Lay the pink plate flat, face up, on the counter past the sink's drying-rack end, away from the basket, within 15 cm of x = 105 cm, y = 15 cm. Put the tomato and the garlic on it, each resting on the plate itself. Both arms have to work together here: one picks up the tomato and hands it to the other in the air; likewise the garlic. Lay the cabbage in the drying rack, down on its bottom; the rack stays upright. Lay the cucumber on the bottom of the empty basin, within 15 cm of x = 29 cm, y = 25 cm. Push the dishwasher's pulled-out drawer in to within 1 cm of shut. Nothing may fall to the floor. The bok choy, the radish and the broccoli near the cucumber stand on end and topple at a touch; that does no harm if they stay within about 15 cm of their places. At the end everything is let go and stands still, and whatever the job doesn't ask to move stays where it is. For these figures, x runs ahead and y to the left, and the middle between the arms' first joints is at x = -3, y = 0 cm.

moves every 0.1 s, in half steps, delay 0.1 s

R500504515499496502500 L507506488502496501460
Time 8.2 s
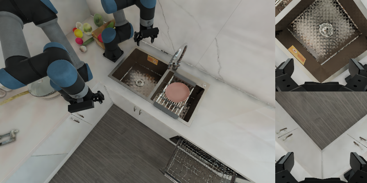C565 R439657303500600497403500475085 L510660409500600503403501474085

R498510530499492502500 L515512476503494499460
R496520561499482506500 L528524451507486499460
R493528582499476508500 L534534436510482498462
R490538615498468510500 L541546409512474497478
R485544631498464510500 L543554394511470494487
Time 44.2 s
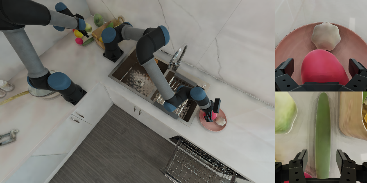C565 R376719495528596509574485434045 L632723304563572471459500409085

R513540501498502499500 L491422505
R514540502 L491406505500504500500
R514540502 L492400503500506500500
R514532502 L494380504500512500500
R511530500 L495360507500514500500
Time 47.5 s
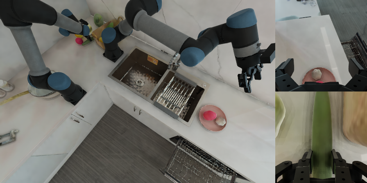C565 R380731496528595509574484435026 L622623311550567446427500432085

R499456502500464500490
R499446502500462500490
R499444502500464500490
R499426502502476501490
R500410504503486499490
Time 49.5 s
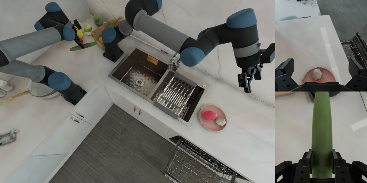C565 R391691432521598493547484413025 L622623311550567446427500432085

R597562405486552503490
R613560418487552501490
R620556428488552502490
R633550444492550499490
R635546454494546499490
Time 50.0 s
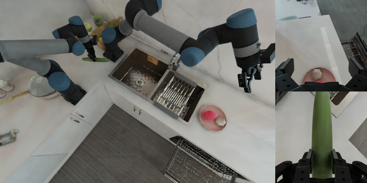C565 R416704412513596477508475403025 L622623311550567446427500432085

R642542467497542497490
R644542473498540495490
R647542482499536493490
R647546487501534494490
R645552497503532493490
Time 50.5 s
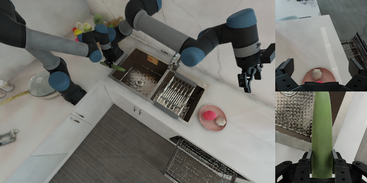C565 R448714405507595471476473407025 L622623311550567446427500432085

R645556501504532491490
R639566512504530491490
R636572519504530491490
R622588530504530491490
R612596537504530491490
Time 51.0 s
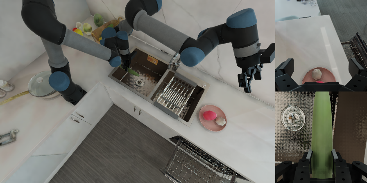C565 R479728406507596472452478415025 L622623311550567446427500432085

R586612548502530490490
R566618554502530490490
R533618549499524491490
R517610538499518493490
R502604520499510497490
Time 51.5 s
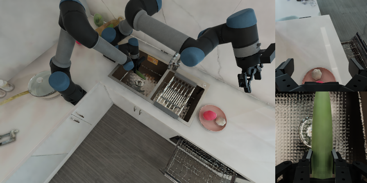C565 R495753416508596472433484427025 L622623311550567446427500432085

R502602510
R501600503
R501598503
R501580503
R501562503
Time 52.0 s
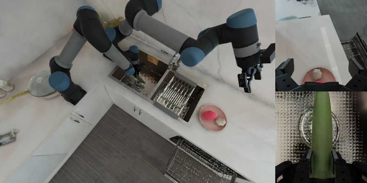C565 R495774418507595471431484430025 L622623311550567446427500432085

R501540503
R499532502
R499518502
R499510502
R501504503501498498525
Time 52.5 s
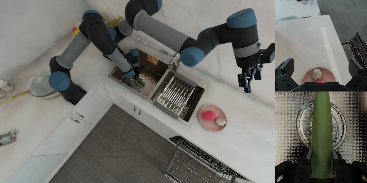C565 R495782418507595471431484430025 L622623311550567446427500432085

R501504503501498498525
R499502502500500500525
R498502499499500502517
R500502500500500500505
hold
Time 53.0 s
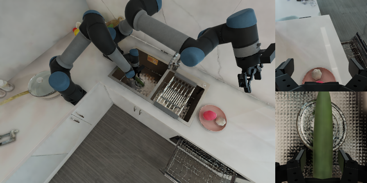C565 R495782418507595471431484429050 L622623311550567446427500432085

hold
hold
hold
R500482500
R500462500
R500424500
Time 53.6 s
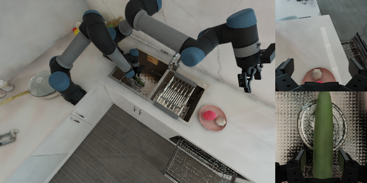C565 R495781418508595471431484429050 L622623311550567446427500432085

R500400500500498500500
R495384491500486504500
R492386483501472507500
R484396476502456512535
R481404474502448512535
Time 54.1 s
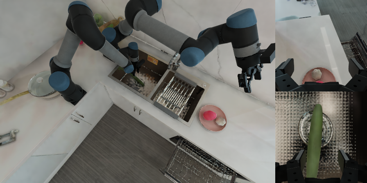C565 R494759416508596472440482422051 L622623311550567446427500432085

R475412478500442511533
R472412484500440511521
R467412490498440510509
R466412492498440510500
R463412495497442507500
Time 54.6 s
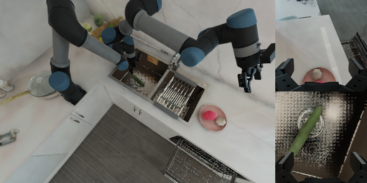C565 R488740412511596476483478404085 L622623311550567446427500432085

R463414499497440507500
R461412501495440507500
R461412501495440507500
R459412500495440507500
R459414500495440507500
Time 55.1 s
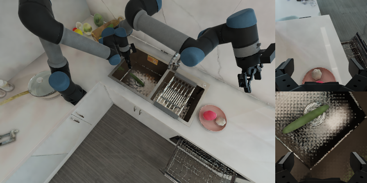C565 R479720412515596479529475408085 L622623311550567446427500432085

R457416503492440508500
R456416505492442508500
R457418510492440508500
R457418510495440507500
R456422516495440507500
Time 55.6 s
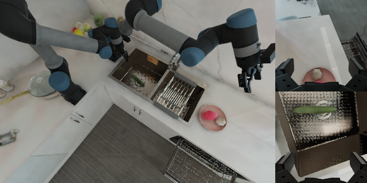C565 R469702413519596482569474433085 L622623311550567446427500432085

R455422520495440507500
R454426530493440506500
R454426537493440506500
R454430548496440505500
R454430552498440506500
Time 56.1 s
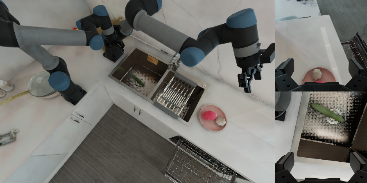C565 R459685419521597486593476474085 L622623311550567446427500432085

R452434562498440506500
R451436568496440505500
R450442576497440503500
R449444578498440504500
R450450585498440504500
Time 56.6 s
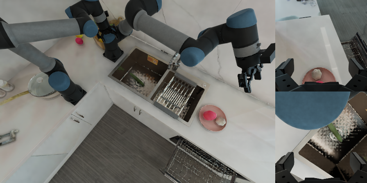C565 R448672434521597494596480520085 L622623311550567446427500432085

R451454590498440506500
R454466598496440505500
R455472600496440505500
R461486607496438505500
R465496611495438507500
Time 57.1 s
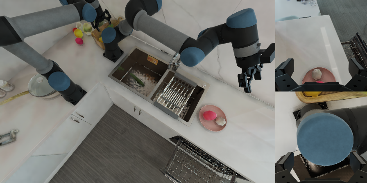C565 R437664455519598501576485563085 L622623311550567446427500432085

R474516617493440506500
R482528618491440505500
R491550618492440503500
R498564617491440505500
R506584607489442504500
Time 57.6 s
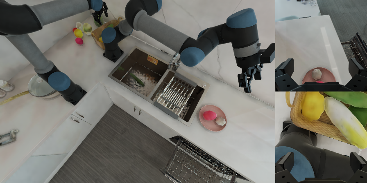C565 R433670481514599503539492592085 L622623311550567446427500432085

R511594601489442504500
R520602580490442502500
R524602567492442503500
R527588544493450501500
R523576532495458502500
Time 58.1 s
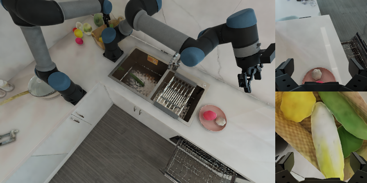C565 R436692500510600500495501600085 L622623311550567446427500432085

R519552517496472500500
R515536511497480501500
R509514504500492500500
R506504502
hold
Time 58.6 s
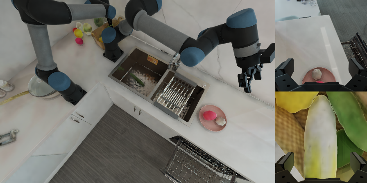C565 R439702503509600499476503597085 L622623311550567446427500432085

hold
hold
R499510497
R495522496
R494538493
R496548494
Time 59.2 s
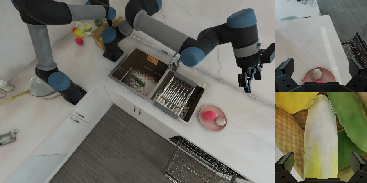C565 R439704503509600499477503597085 L622623311550567446427500432085

R498556495
R502556496
R503550497
R503542497
R501532498
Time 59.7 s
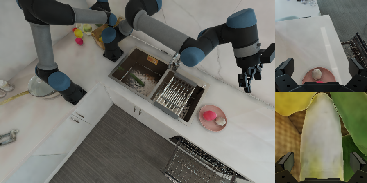C565 R439715502509600500477503597085 L622623311550567446427500432085

R501528498
R499518497499502502460
R499510497499502502460
R499504497497502501460
R501502498498500499460
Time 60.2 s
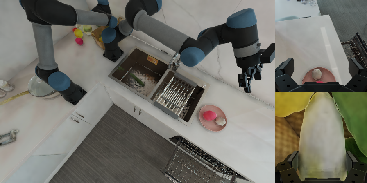C565 R439719502509600499477503597065 L622623311550567446427500432085

R499504497498500499460
R498504499500500500460
R498502499500500500460
hold
hold
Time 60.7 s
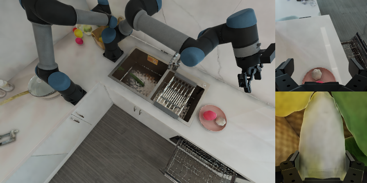C565 R439719502509600499477503597062 L622623311550567446427500432085

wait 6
R501486498
R503470497
R504450495
R506440496
R505428498
